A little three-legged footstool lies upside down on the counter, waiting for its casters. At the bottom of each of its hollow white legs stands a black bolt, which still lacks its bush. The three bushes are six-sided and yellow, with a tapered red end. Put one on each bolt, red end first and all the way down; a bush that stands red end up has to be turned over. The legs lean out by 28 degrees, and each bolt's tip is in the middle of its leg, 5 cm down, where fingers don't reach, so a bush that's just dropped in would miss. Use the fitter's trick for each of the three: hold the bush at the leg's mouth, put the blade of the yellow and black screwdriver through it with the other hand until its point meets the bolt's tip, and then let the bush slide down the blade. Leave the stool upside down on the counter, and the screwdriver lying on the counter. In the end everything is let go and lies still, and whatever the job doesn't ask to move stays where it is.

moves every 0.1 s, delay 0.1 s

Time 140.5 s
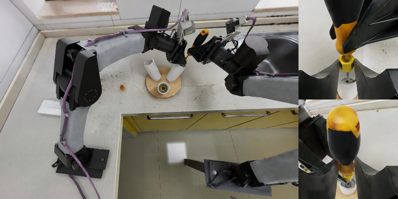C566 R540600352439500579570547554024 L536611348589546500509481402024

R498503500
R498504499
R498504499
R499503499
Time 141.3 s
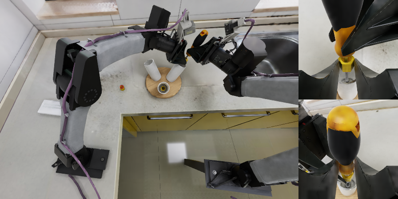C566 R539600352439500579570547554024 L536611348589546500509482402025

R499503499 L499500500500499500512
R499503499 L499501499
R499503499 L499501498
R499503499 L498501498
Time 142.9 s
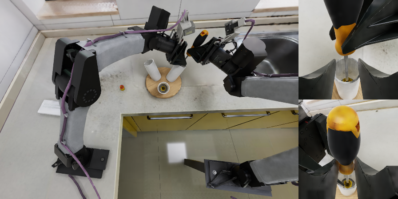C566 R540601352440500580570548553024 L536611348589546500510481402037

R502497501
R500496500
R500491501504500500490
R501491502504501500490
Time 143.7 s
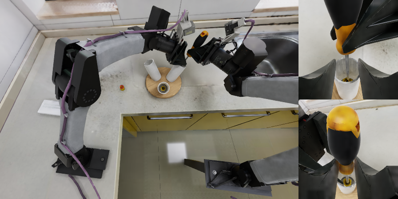C566 R540601352439501579570548553024 L536611348589546500510481402037

R501496501
R501497501
R500497501
R500497501
R500498501
R500498501
R500498500
R500498500
R500498501
R500498501
R500498501
R502494501
R504490502
R508481504
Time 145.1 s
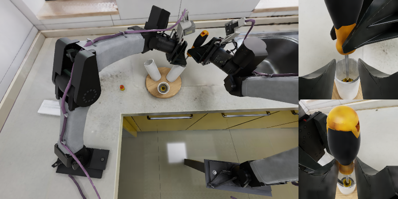C566 R540601352439501579570547553024 L536610348589545501510482402037

R510472504
R513464505
R513461504503499500490
R513460504502498500490
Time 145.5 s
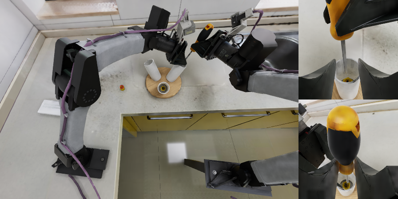C566 R544595354441502581571548551024 L536610348589545501510482402037

R514459503502497500490
R510462497503494498490
R505466489504490496490
R493480476505483491490 L495497500
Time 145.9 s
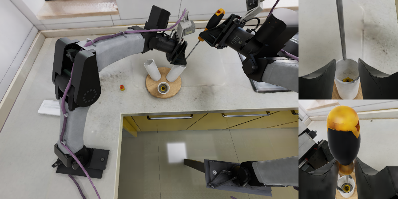C566 R548585356440502580571548552024 L536610348589545501510482402037

R486490467506479488490 L490494500
R479496461507475486490 L482482498501500497500
R477498459508473485490 L475470497503500493500
R478498460509474486490 L471461491504500487519
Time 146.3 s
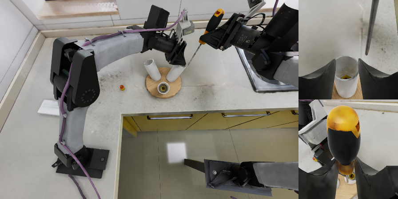C566 R546583347427509568565542564024 L534609347589545501510481402037

R481495463511475487490 L473460484504501483519
R484492470511479490490 L478474478500502486510
R483492472511479490490 L480482472495504488500
R482493471510479491490 L479485469494505488500
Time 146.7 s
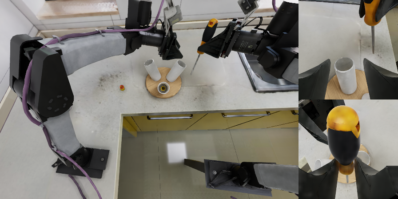C566 R543585338417517553555534576024 L527593345596527505507492401055

R481494472511479491490 L478483469494505488500
R482493472512479492490 L482476468492507488500
R482493472512479492490 L487473468490509489500
R483493473511480492490 L489475469488510490500
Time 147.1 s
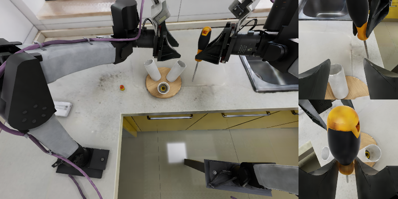C566 R539587330411525539545529585024 L523583337599511499500493400055

R484492478512482494490 L493477468487514491500
R487492483512484496490 L496479468486517493500
R489493486509487498490 L497488472486515496500
R491494490507490500490 L509497479487514499500
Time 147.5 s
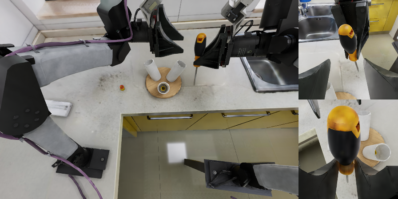C566 R537586324409531528535521591024 L523570329599495485485494401055

R492495493505492501490 L519504486489512500500
R492496493502494502490 L522508494491510500500
R492496493501494503490 L523513494492506502500
R492497493500495503490 L521513495492503503500
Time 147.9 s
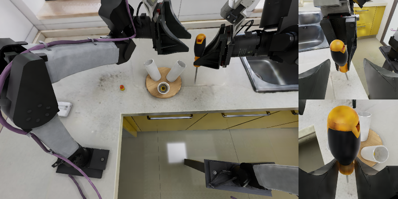C566 R536586324409532527533515593024 L527565325596491474473491404055

R492497493500495503490 L519511497495501502500
R494497494500496503490 L518510500497500501500
R495498495500497502490 L518512502497499501500
R496499496 L516513501497499501500
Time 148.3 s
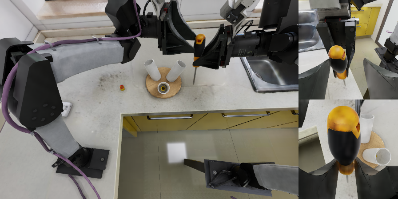C566 R535585323408530524529516594024 L530565323595491471470488405055

L515514500497499501500
L515514502497498501500
R502502501 L516514503497498501500
R502502501 L515514503498498501500
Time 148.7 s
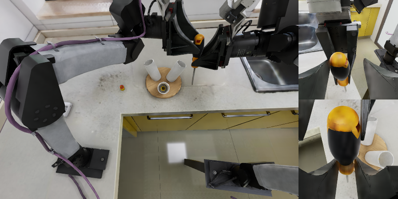C566 R534584322407529522527516595024 L533564322595491471470488406055

R502502501 L511514504498498501500
R502502501 L509515505498498501500
R502502501 L508515505497498501500
R502502501 L508514505497498501500
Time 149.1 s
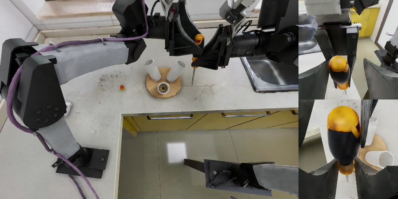C566 R534584322407529522527516595024 L534564321595491471470488405055

R502502501 L507515505497498501500
R502502501 L506512505
R502502500 L503507503
R502502500 L501502501
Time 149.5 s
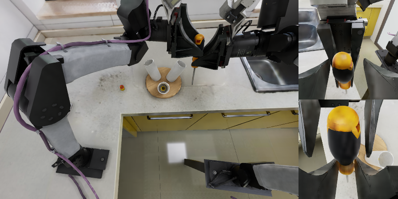C566 R534584322407529522527516595024 L536568322596491472471485405055

hold
hold
hold
hold
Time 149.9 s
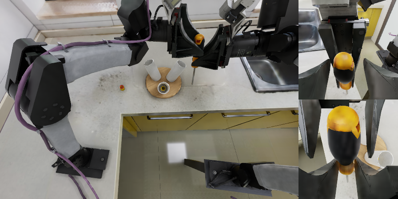C566 R534584323407529522528516595024 L536567323596491473472485405055

hold
hold
hold
hold
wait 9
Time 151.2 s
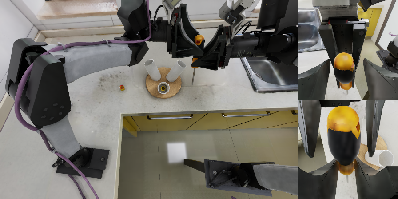C566 R534585322407529522528516595024 L536568323596491473472485405055

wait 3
L498501502
L496501504
L495503506
L494503507
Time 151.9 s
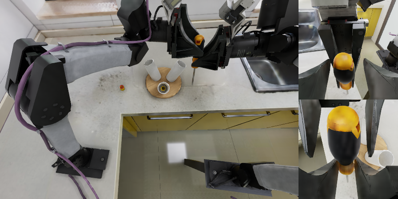C566 R534585322407529522528516595024 L536567322596491472471486405055

L496504506
L496503506
L496502506498499501460
L496501506498499501460
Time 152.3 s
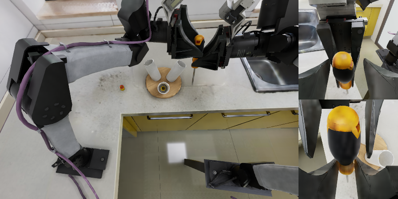C566 R534585322407529522528516595024 L536568322595491472470487405047

L496501506499499501462
L496501504499500501469
L496501504499500501468
L496501504499500501468
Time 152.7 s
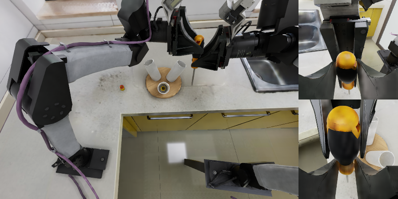C566 R534585322407529522527516595024 L536568323596491473472487405032

L496501503
L496501503
L497501503
L497500503
L497500503
L497500503
L498500503
L497500503
L498500503
L498500503
L497500503
L497500503
R501500501500500500519 L498500503
R501500501500500500519 L498500503
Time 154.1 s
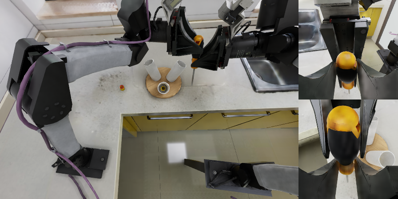C566 R533585322407529522527516595025 L536568323596491472471486405032

R501499501500500500516 L498500503
L504495498
L506493495
L506493495
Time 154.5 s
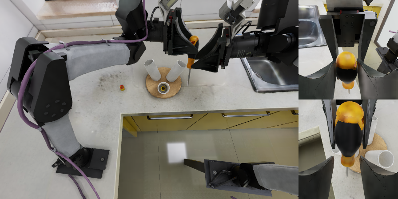C566 R534585322407529522528515595042 L534570325596493472471483406032

L504493498
R504498501 L504493498
R508496500 L504493498
R517492499 L495492503501497498490
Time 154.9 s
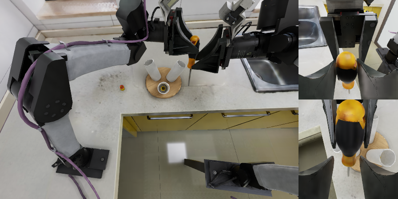C566 R535585321407530522528517594042 L534570325596492473472483406032

R522489497503500500500 L486491509500495498490
R508493499504503500500 L474490517498492498490
R492499500505505499500 L463490522495489499490
R482505494500507499500 L457487526494487499490
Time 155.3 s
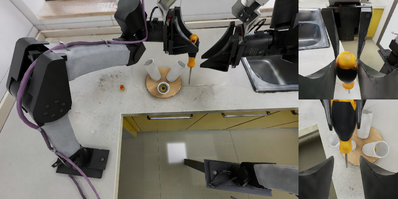C566 R541583323408530527532513594042 L532570327597491476475484405032

R471517490493511499500 L457484524495487498490
R464525494490515498500 L459484521495488498490
R461530496487518498500 L460487520494488499490
R473527498487517498500 L468490516495491499490
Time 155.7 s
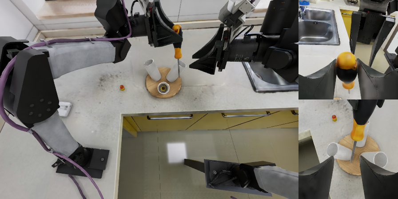C566 R530584322411529534538507592042 L520567335599489490488479403032

R475527501489519498500 L468489516496491499490
R472526503492520497500 L466490517495490499490
R466527501492520497500 L460489519495488498490
R476524502493518497500 L466490515496490498490
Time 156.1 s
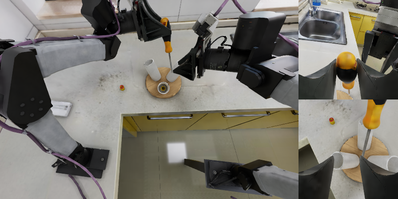C566 R519590321416533544550511586042 L511565342599488500497475403032

R478527505493520497500 L467490515495490498490
R474532506493521496500 L466490516495490499490
R467538505493522496500 L461489519494489499490
R477535505493519496500 L466490515496490499490
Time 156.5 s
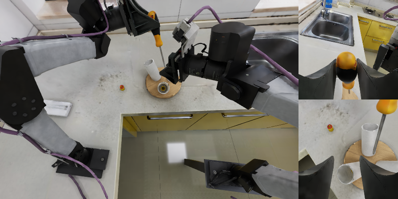C566 R508593320423534554561511579042 L502563348598487511507472404032

R480534506494520496500 L467490515495490498490
R477533507495521496500 L466490516495490498490
R469533506496521496500 L460490519494488498490
R476523508497518498500 L467491515495490499490
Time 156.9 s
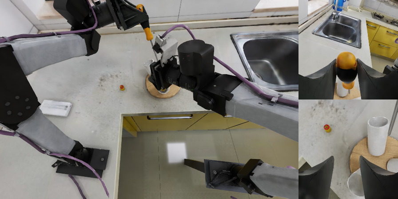C566 R498603320434542562572511569042 L493562354597486522516468407032

R476515511500519499500 L468488514496490499490
R472513511501520500500 L467486514496490498490
R465519508501520499500 L461483518497489498490
R475518506500517499500 L466482515498490498490
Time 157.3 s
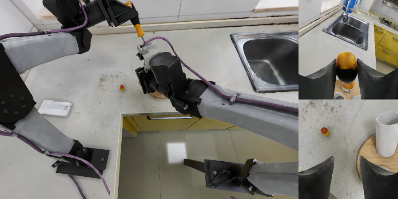C566 R489610320445545570581510558042 L484562361594488533526461412032

R476518507500518499500 L471481512500491498490
R473517508501519499500 L475482510500492498490
R465522505500519499500 L473483511500492498490
R474521502500516499500 L476483509501493499490
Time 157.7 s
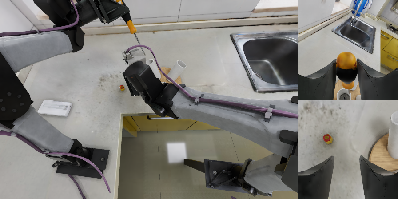C566 R479615321456547577589507546042 L476562365590489541533457416032

R476519503501517499500 L484485504501495499490
R477515505501517500500 L491488500502497499490
R475515504502516500500 L494488498503498499490
R478517501502514500500 L495490497
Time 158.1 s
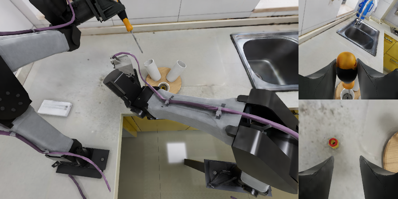C566 R470621322468550581594505534042 L473562368588489546537456418032

R482515501502512500500 L495491497
R488511501502510501500 L496492496
R490509500502509501500 L496493496
R490509500502508500500 L496493496
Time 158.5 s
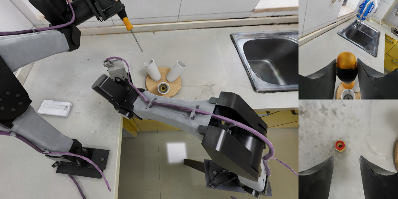C566 R465625322476550583596504526042 L473561368588488546537457418032

R489510499502507500500 L496493496
R489511497501506500500 L496493496
R490512497501506500500 L496493496
R489511498502506500500 L496495496
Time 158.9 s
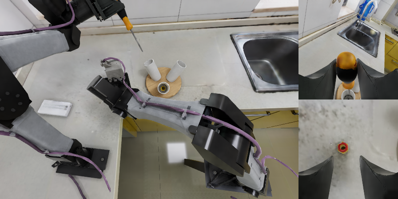C566 R462626323479550584598503522042 L473561368588487546537457418032

R491511497502505500500 L497498498
R494510496502504499500 L497502499
R496508497501504499500 L498504500
R497507497501503500500 L499503500
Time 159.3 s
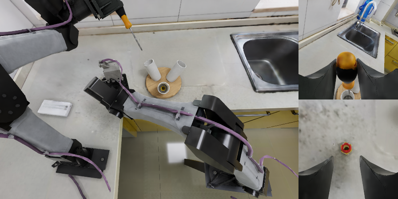C566 R461627323482550585598503519042 L472559367588486546537458417032

R496507497502503500500
R497508497502503500500
R497507497
R498504498
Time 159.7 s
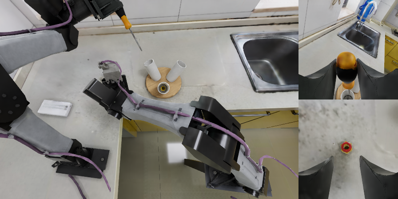C566 R460629322483550585598502518042 L472559367587487547538458417032

hold
R499497502
R499498501
hold
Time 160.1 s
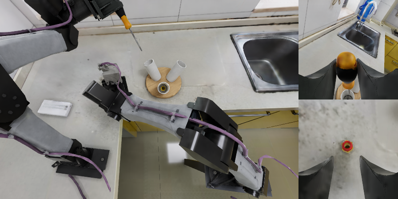C566 R460629322484549586599503516042 L472559367587487547537458417032

hold
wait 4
R501506506
R502511512
R502516515
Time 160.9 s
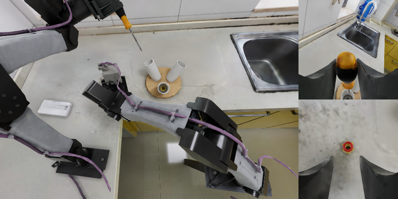C566 R459629322484548586599503516042 L472559367588487546537458417032

R502516516
R502514516
R502509516
R501506513
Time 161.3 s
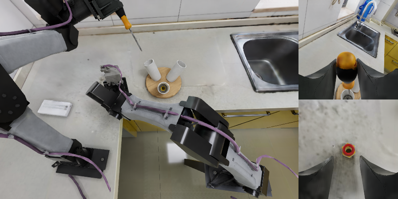C566 R459635325484549586599503516042 L472559367588487546537458417032

R501504511
R501505510
R502506511
R502507512
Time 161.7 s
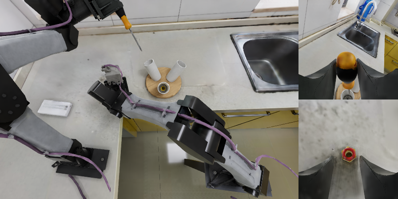C566 R458637327484548586599503516042 L472559367588487546537458417032

R502505511
R503502509
R502500507
R502499506
